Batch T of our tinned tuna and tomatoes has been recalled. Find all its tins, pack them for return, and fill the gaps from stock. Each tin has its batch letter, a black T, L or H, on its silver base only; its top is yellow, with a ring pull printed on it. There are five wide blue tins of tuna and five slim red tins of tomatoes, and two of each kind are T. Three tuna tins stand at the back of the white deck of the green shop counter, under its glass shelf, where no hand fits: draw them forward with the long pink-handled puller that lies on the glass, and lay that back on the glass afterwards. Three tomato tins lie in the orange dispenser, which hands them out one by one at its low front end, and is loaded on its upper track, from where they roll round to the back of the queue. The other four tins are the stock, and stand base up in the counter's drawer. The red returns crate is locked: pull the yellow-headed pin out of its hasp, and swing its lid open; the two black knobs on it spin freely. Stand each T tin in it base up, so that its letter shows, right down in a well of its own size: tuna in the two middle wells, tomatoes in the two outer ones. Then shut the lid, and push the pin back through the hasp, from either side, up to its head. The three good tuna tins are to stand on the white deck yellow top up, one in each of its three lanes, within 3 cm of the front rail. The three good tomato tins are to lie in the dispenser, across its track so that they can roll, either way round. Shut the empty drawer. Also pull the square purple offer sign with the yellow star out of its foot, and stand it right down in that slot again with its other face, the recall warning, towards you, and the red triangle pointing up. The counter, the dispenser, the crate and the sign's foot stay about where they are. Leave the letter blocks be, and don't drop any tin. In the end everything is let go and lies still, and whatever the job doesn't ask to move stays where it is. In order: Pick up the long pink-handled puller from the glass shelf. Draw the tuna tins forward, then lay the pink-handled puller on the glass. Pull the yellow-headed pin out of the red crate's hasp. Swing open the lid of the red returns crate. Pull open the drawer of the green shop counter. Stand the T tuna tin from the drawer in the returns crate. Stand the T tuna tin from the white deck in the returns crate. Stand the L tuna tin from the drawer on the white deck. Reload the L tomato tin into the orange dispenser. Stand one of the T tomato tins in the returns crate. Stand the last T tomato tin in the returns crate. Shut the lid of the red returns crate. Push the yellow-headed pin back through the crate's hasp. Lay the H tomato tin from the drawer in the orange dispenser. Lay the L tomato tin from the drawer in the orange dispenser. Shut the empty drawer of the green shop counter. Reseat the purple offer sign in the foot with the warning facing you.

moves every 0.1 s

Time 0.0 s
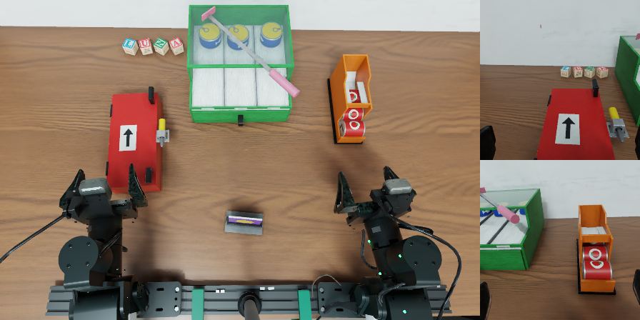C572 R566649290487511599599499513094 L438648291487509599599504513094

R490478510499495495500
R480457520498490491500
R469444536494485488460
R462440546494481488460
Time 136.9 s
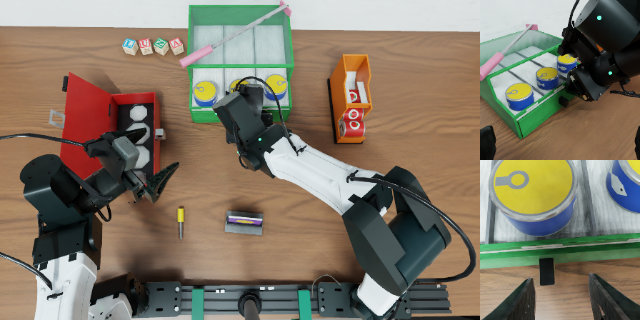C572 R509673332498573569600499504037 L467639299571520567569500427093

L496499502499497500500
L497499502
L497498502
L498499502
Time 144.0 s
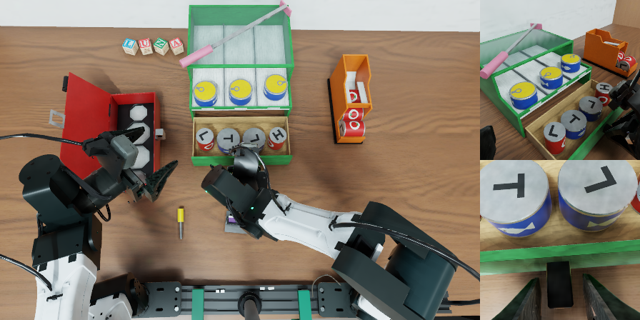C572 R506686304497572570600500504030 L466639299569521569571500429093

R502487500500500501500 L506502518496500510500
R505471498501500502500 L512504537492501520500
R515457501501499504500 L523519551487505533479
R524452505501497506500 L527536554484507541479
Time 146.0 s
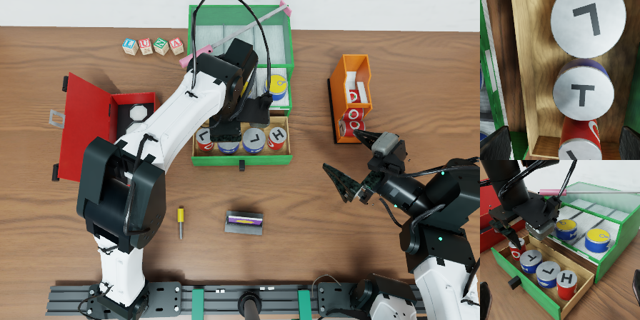C572 R551637298429520568568496573094 L498674325505599511502511401073

R497504500498497502500 L498514489495500502500
R497504500498498502500 L498508492497499501500
R498503500 L499503496
R499502500
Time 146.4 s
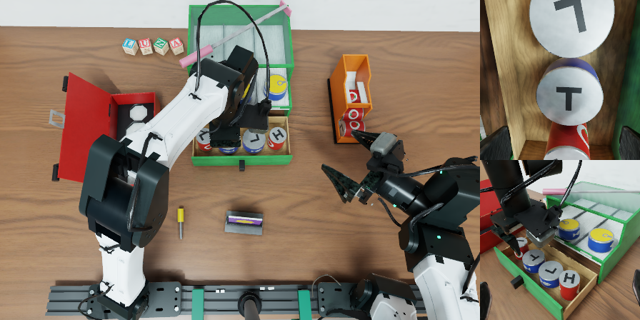C572 R550638298428520566567498574094 L497677323503600508502507400073

hold
hold
hold
hold
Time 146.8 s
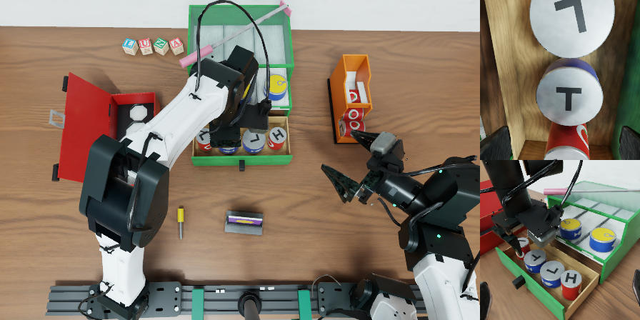C572 R550638298427520566567499574094 L497677323503600508503507400073

L500513500498501501500
L500526500495501502500
L500535500494501503500
L500536500494501503500
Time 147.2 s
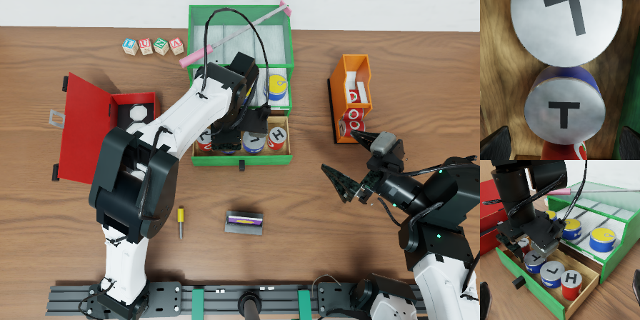C572 R550638298427520566567499574094 L497685322500600502502502400073

L501527501496501501500
L501521502498501501500
L501513502
L500508501
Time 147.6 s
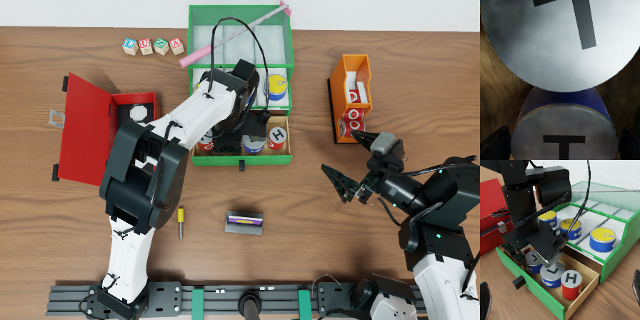C572 R550638298427520566567499574094 L497691322499600500502500400073

L500504501
L500503501
L500503501
L500503501
L500503500
L500503500
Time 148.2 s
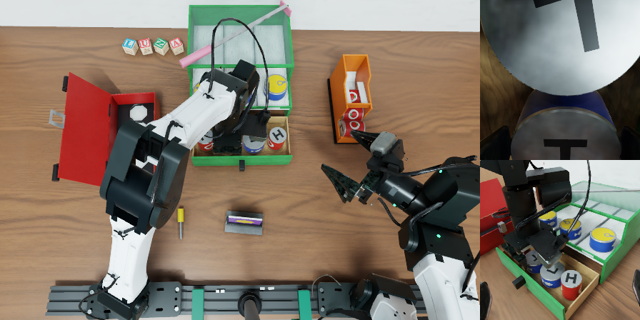C572 R550638298427520566567499574094 L497691322499600500502500400073

L500502500
hold
hold
hold
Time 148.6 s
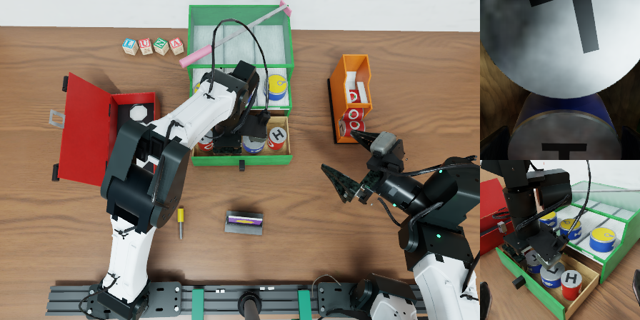C572 R550638298427520566567499574094 L497692322499600499502499400073

hold
L500499501500500500460
L500499500500500500460
L500499500500500500460
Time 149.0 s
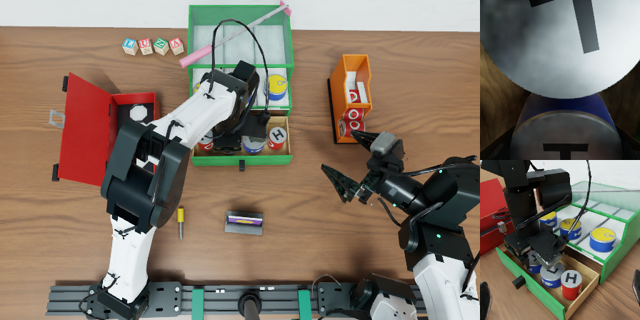C572 R550638298427520566567499574094 L497692322499600500502500400060

L500499500500500500460
L500499500500499500460
hold
L500478501503499498490
L500456501506500496490
L500437502511500494490
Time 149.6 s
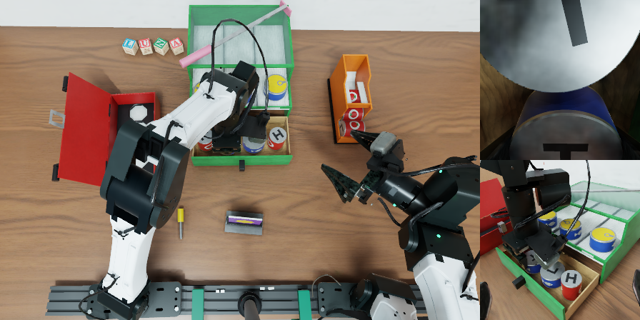C572 R550638298427520566567499574094 L496690321499600499502499400060

L501420505515499491490
L485407509516500492490
L467404511514500494490
L457408511513501496490
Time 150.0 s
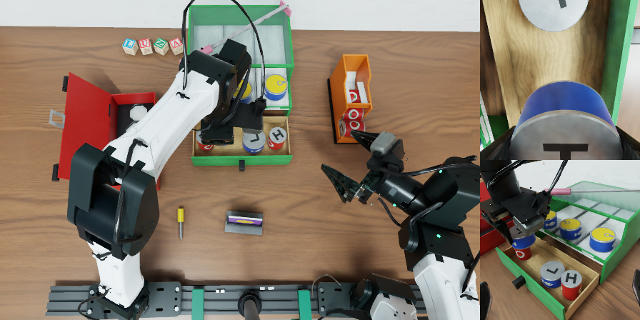C572 R550638298427520566567499574094 L491667320502600506501506400060

L451410512513500497490
L444419501511502498490
L439429495510502500490
L431459493509503501490
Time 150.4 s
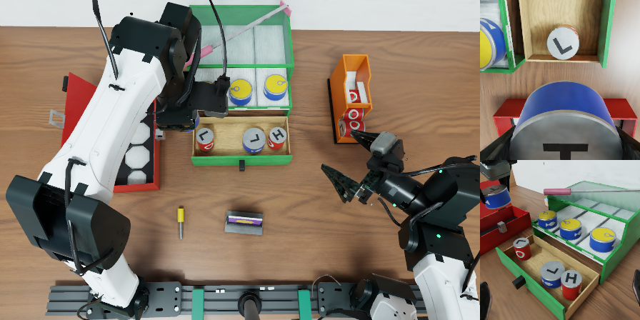C572 R550638298427520566567499574094 L472649319501600508503508400060

L429485494510503501490
L432514489507504503490
L437532484503505504490
L448541484503505504490
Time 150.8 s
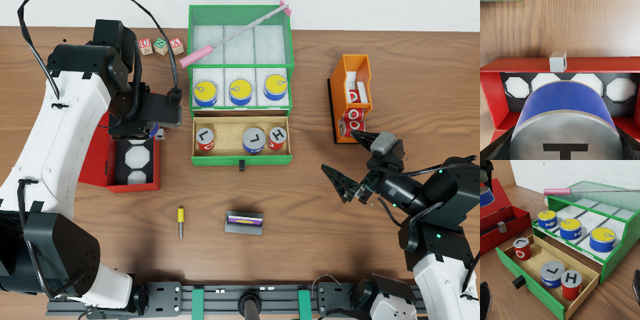C572 R550638298427520566567499574094 L450657317499599513502513401060

L454542485504504503490
L459543486502504503490
L461544486498504502490
L482525492499503501490
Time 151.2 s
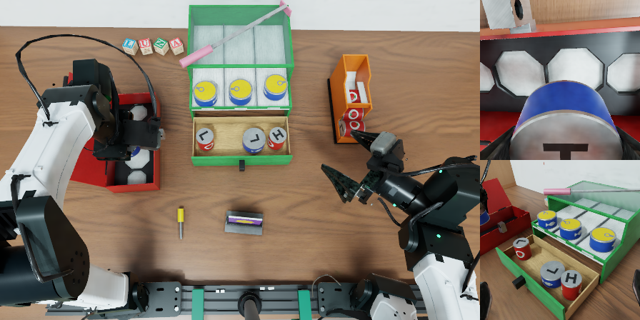C572 R550638298427520566567499574094 L437675312497599512500512401060

L502510497
L507499501
L506496503
L501496502
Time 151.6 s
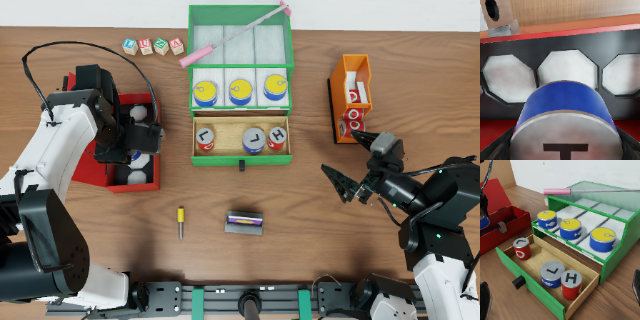C572 R550638298427520566567499574094 L437677311497599510497510401060

L501496502
L501496502
L501496502
L501496501
L500496501
L500496501
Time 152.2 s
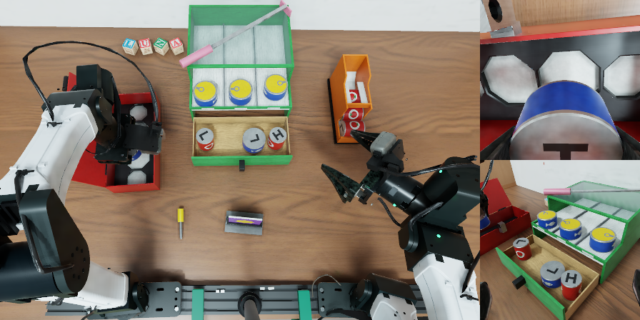C572 R550638298427520566567499574094 L438677312497599511498511401060

L500496501
L500496501
L500496500
L500497500
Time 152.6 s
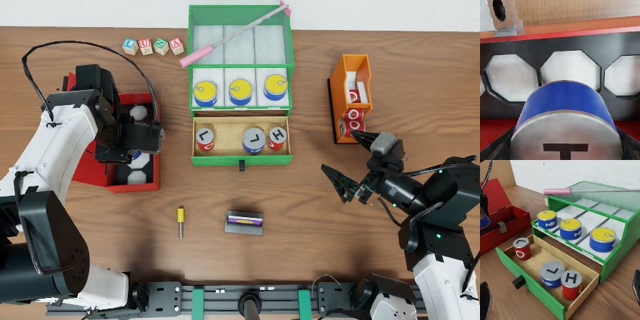C572 R550638298427520566567499574094 L437676312497599512499512401060

hold
hold
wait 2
L499513501497500498490
L498526501494500497490
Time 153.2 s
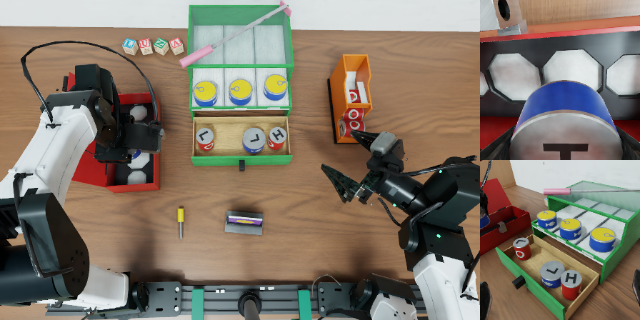C572 R550638298427520566567499574094 L437677313497599513499513401060

L498535500492500497490
L499540498489500497490
L500535496490500497490
L499530497492500497490
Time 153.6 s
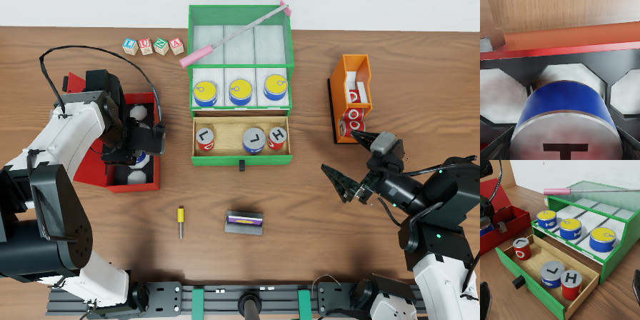C572 R550638298427520566567499574094 L438686313498600505499505400059

L499520499495500498490
L499514498496500498490
L499510498497500498490
L499510498497500498490
L499510498497500498490
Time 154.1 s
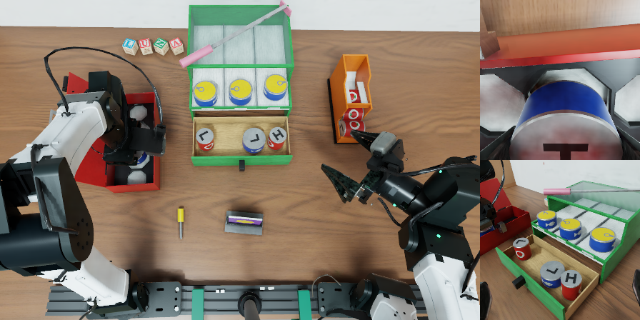C572 R550638298427520566567499574094 L438688313499600504499504400059

L499510497497500498490
L499508498497500498490
L498505499
L498502500
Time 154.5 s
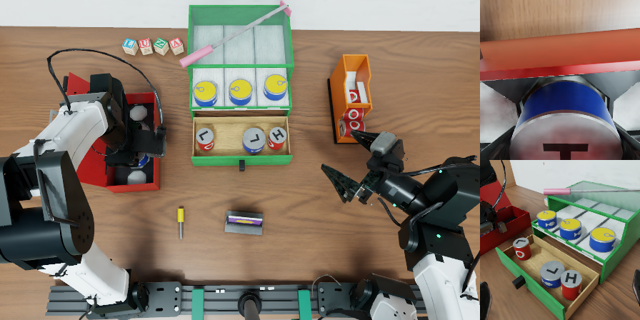C572 R550638298427520566567499574094 L438690312500600501499501400059

hold
L499499501
L499499501
L500499501
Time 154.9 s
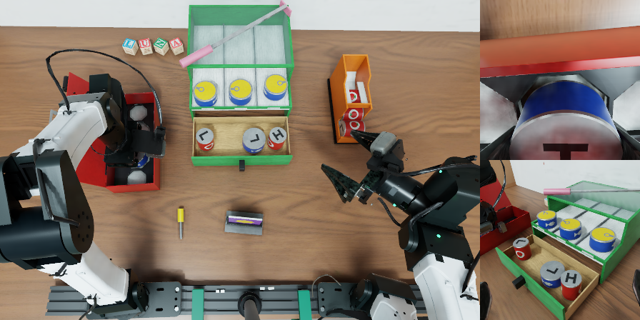C572 R550638298427520566567499574094 L438690312501600501499501400059

L500499501
L500499502
L500499502
L500499502
L500499502
L500504502
L500510502499500500490
L500509502
L500505501
hold
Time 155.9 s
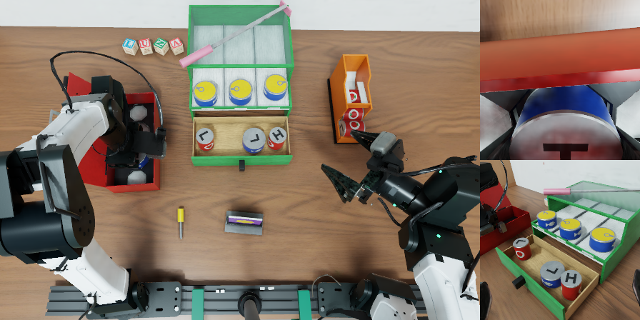C572 R550638298427520566567499574094 L438693312501600500499500400060

hold
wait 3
R498493522497505498500 L500500501500500500514
R498486543494510497500 L500500501500500500509
R494487565489515495500 L500500501500500500508
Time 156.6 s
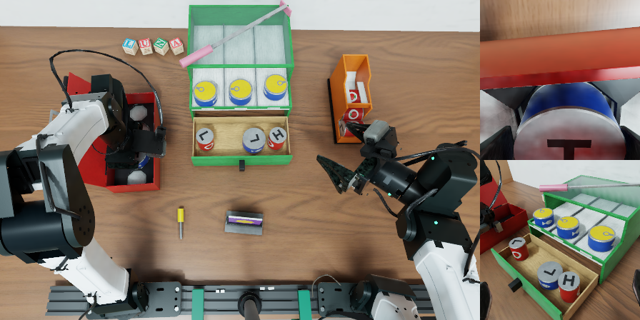C572 R548638305429526566569502573094 L438692313501600500499500400069

R492495575483520495500 L500501499
R488508577480523494484 L500484498503500501500
R488514577481525492484 L500465497507500501500
R485518575484525490492 L501446495511500501500
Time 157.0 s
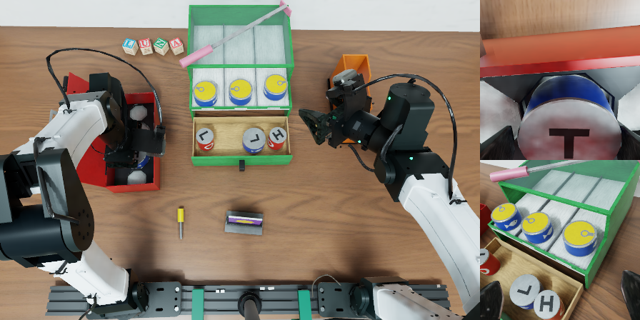C572 R541644328444547568580511559078 L438688313501600503499503400069

R482521573486525488500 L502434492514499501500
R478525567488525487500 L506444498521488492500
R475527564491525485500 L510457504526478481500
R481516554495523485500 L519468498524472470500
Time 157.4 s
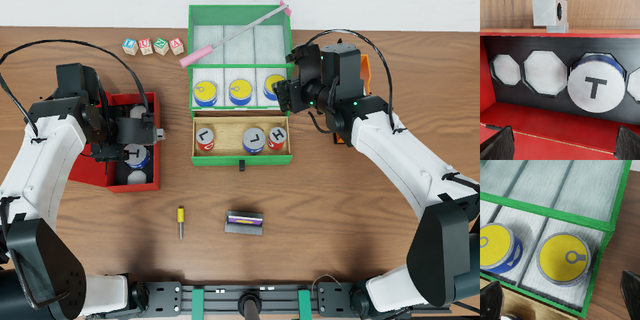C572 R530657348465567566591506542078 L438669316506595531511530405069

R487504547499522486500 L529473490520471463500
R494501527501514493500 L537471486519474457525
R495506511501507499500 L539467483518476453525
R498507502500503501500 L541464478515481448512
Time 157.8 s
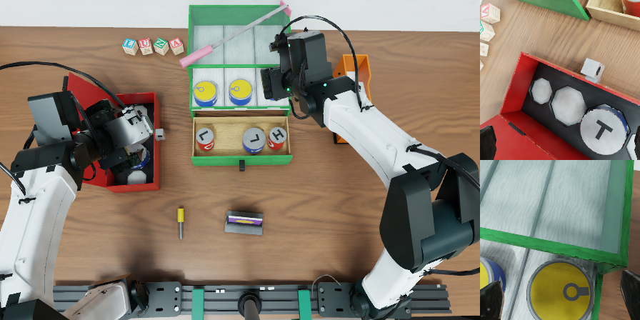C572 R527659355479570568595499531078 L446657315527575561547544424093

R497506500 L543463474513486445500
R498507499 L546463466509494443500
R497506499 L548463459506500441500
R497506499 L544465457503506448500
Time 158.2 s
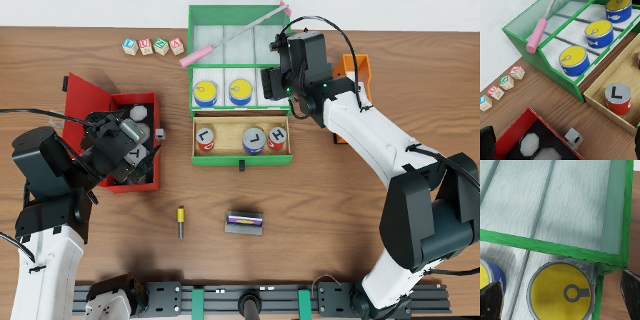C572 R527660355479570568595499530078 L457642308552538577571530437093

R497506499 L538469456500509454500
R498506499 L529490470493509467500
R499504500 L523511481486509477500
L515519490486506486500
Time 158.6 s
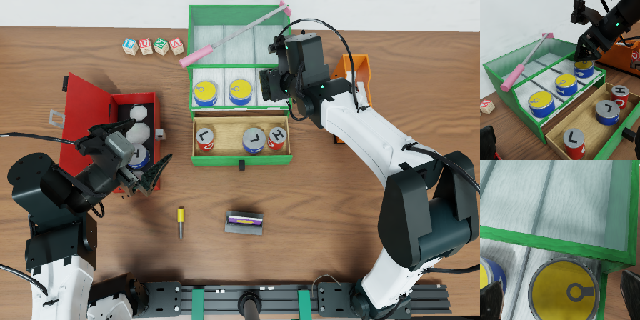C572 R527661355479571567595500530078 L464635301566520572572510431093

L509517493490503492500
L507512493494502495500
L507510493496502497500
L506510494496502497500
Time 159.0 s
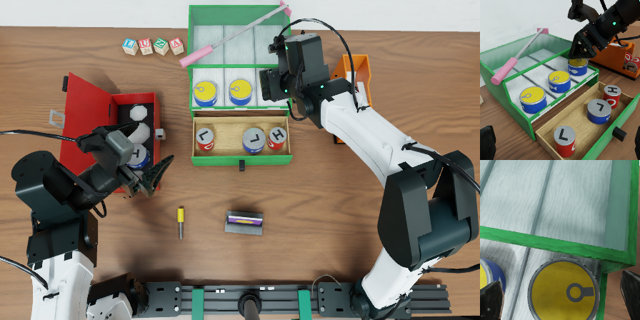C572 R527661355479571567596500530078 L465637301568520571572504430093

L506510494496502497500
L505507495497501498500
L503504497
L501501498
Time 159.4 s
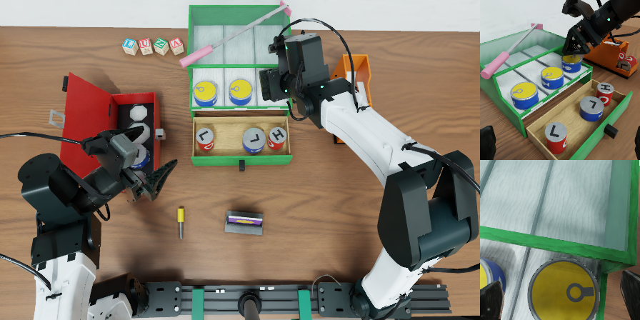C572 R527661355479571567596500530078 L466639300569521569571500429093

hold
hold
hold
hold
R500511500498500500500
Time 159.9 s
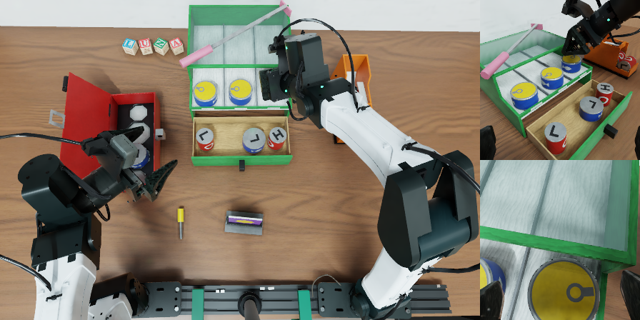C572 R527661355479571567596500530078 L466639300569521569571500429093

R500522500495500499500
R500529500494500498500
R500528500494500498500
R500520500496500499500
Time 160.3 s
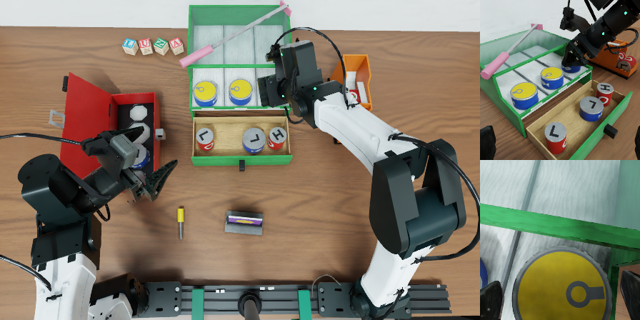C572 R527671355481576563596499530078 L466639300569521569571500429093

R500513501
R499506501
R500503500
R500502499
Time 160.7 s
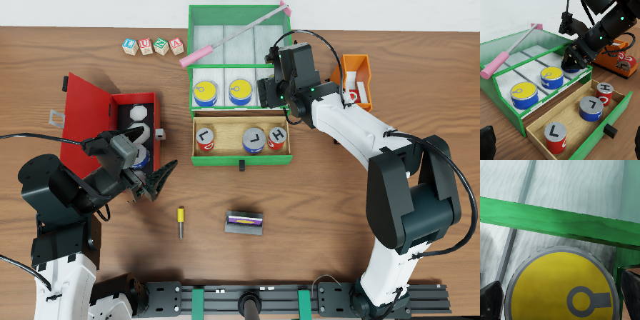C572 R527673355481576562596499529078 L466639300569521569571500429093

R500503498
R500502498
R500502499
R500502499
R500502499
R500502499
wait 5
R500500499499500500460
R500500499499500500460
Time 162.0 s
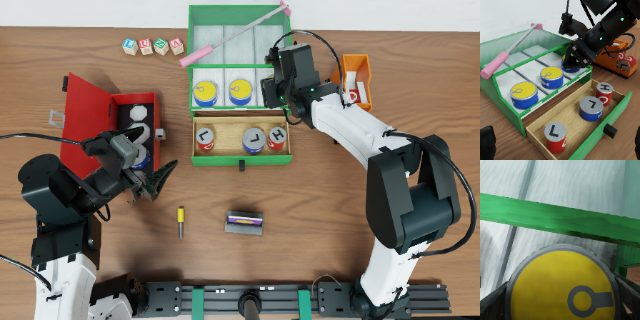C572 R527673355481576562596500529060 L466639300569521569571500429093

R500500499499500500460
R500500500499500500460
R500500500499500500460
hold
R500477499503500501490
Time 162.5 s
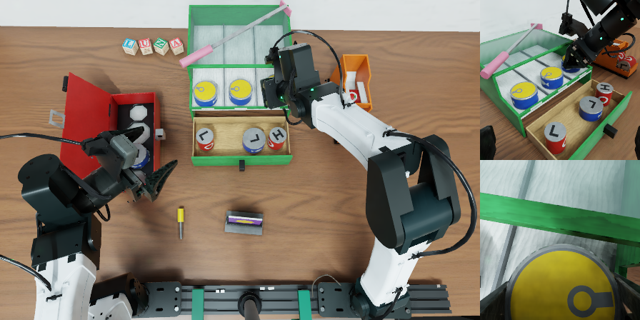C572 R527673355481576562596500529060 L466639300569521569571500429093

R500453498507499502490
R503442494505503511490
R505434492503507519490
R497435487497511531490
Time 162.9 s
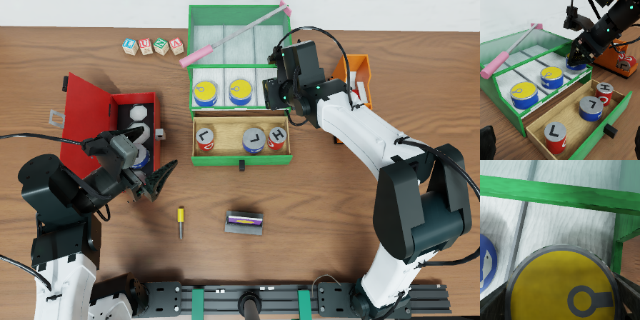C572 R527670351479579558596505528060 L466639300569521569571500429093

R494442481490514539490
R490449476483516543490
R486452472479517545490
R484450469476517545490
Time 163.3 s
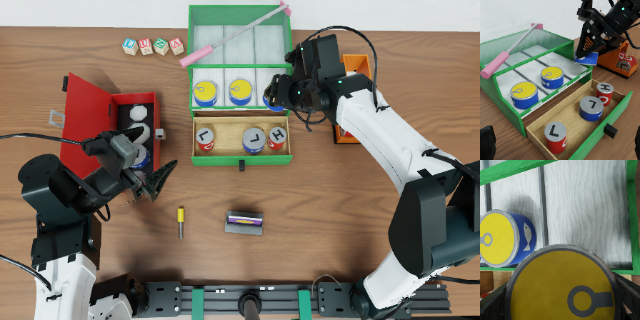C572 R526663340459581543589545500060 L466639300569521569571500429093

R484447468475517544490
R489447471477516539490
R494449474480514534490
R489467484488507524490
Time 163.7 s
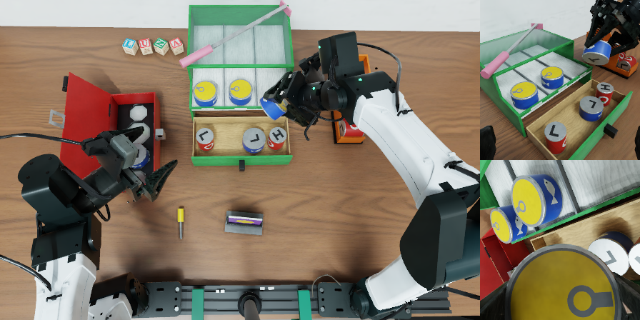C572 R523656332440574530567567468060 L466639300569521569571500429093

R482484493494501515490
R484488497500498509490
R490488500502498506490
R493489501503498505490
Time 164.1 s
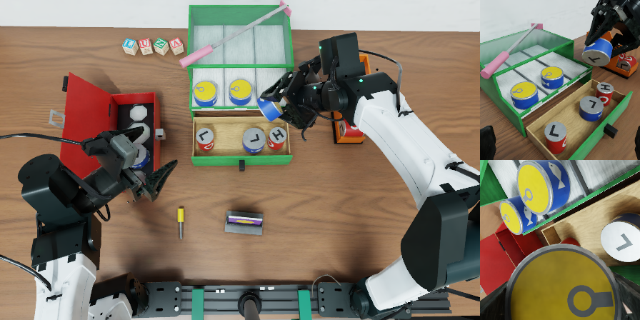C572 R521655330435571527561570463060 L466639300569521569571500429093

R495489501504498504490
R495490501504498504490
R495490501504498504490
R496491500503498503490
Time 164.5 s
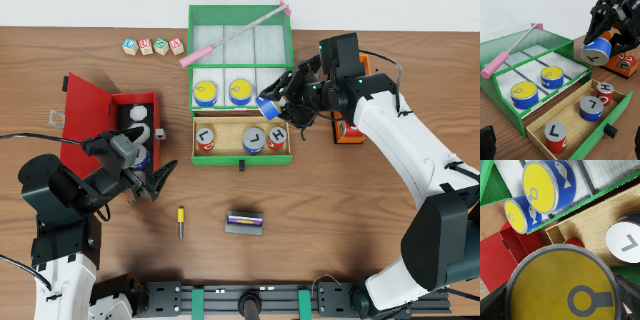C572 R520654331434570528560572464060 L466639300569521569571500429093

R498492499502499502490
R499493500
R499493500
R500494500
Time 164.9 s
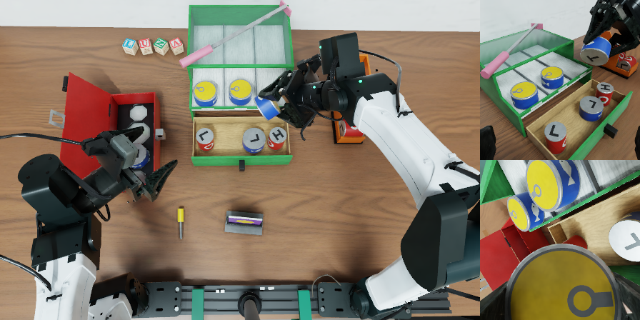C572 R519654331433569527559572465060 L466639300569521569571500429093

R500494500
R500495500
R500495500
R500495500
R500496500
R500498500
